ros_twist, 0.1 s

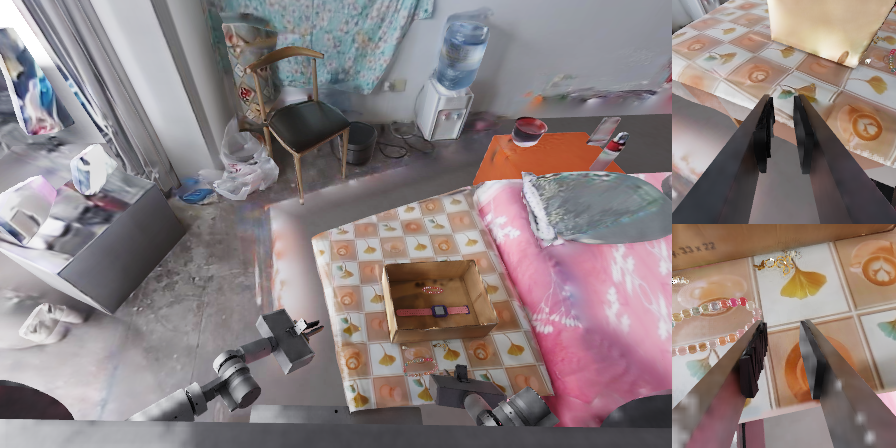R 327 -334 49, 57 -6 -82, -11 -99 -1, 24. L 445 60 100, 51 -67 -54, -79 -61 -1, 14. Base. Camera 64 0 1046, 64 1 -77, 1 -100 0

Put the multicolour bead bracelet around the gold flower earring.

right_twist: {linear: {x: 0.000, y: 0.000, z: 0.000}, angular: {x: 0.00, y: 0.00, z: 0.00}}
right_gripper: {position: 0.024}
left_twist: {linear: {x: 0.000, y: 0.000, z: 0.000}, angular: {x: 0.00, y: 0.00, z: 0.00}}
left_gripper: {position: 0.014}
cmd_vel: {linear: {x: -0.011, y: 0.045}, angular: {z: 0.09}}
